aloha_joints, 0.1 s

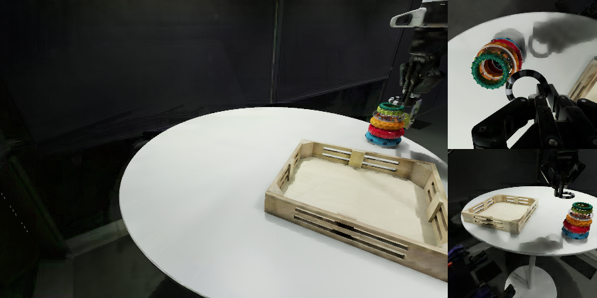R joints -7 -1 -6 -129 -2 129 -60, 513 -122 161, 2 -2 -100, -77 64 -3, 11. Camera 281 573 350, 76 -43 -48, -51 -86 -5
[-0.127, -0.024, -0.100, -2.244, -0.037, 2.254, -1.053, 0.12]

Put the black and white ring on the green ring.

[-0.147, 0.067, -0.119, -2.108, -0.006, 2.185, -1.136, 0.00]
